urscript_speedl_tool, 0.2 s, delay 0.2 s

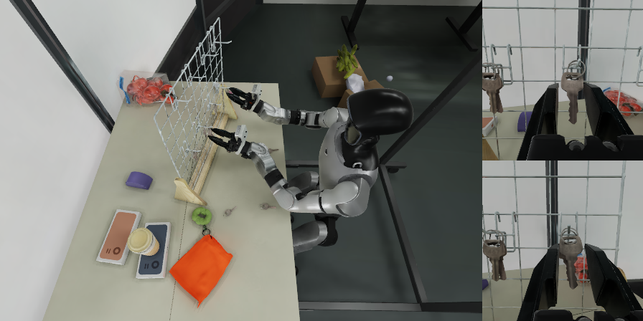R -41 651 702, -88 -42 24, 26 0 97, 24. L -95 650 505, -91 -33 25, 26 1 96, 24. Camera 885, 0 85 52, 100 0 0

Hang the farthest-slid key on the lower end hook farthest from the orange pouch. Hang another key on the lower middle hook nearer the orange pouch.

speedl(in_tool([-0.003, 0.001, 0.002, 0.00, 0.00, 0.00]), a=5) # right
rq_move(195) # right
speedl(in_tool([-0.001, 0.000, 0.002, 0.00, 0.00, 0.00]), a=5) # left
rq_move(194) # left
